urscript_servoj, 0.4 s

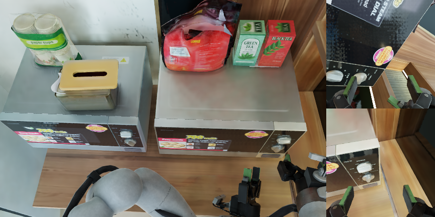R joints 19 12 -2 -134 -2 202 3, 665 -7 281, 78 26 -56, 31 -95 0, 85. L joints 46 83 -55 -136 -147 56 135, 595 106 202, 84 37 40, -51 28 81, 85. Camera 236 157 1122, 37 31 -88, 55 -83 -6
servoj([0.3385, 0.2146, -0.0330, -2.3403, -0.0319, 3.5254, 0.0601]) # right
rq_move(1) # right
servoj([0.8030, 1.4551, -0.9634, -2.3690, -2.5729, 0.9808, 2.3596]) # left
rq_move(1) # left

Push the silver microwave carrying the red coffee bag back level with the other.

servoj([0.3319, 0.2033, -0.0263, -2.3528, -0.0338, 3.5303, 0.0607]) # right
servoj([0.8028, 1.4551, -0.9635, -2.3694, -2.5729, 0.9797, 2.3606]) # left
rq_move(0) # left
